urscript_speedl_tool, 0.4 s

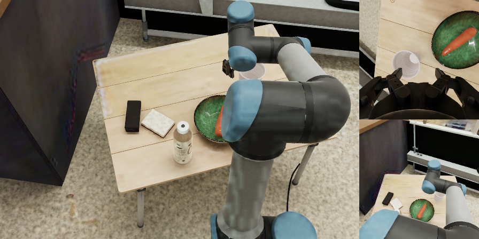R 218 1007 858, 16 98 11, -82 20 -54, 85. Camera 1171, 0 84 54, 100 0 0

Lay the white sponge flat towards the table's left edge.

speedl(in_tool([-0.118, 0.334, 0.048, -0.21, 0.28, -0.42]), a=5)
rq_move(0)
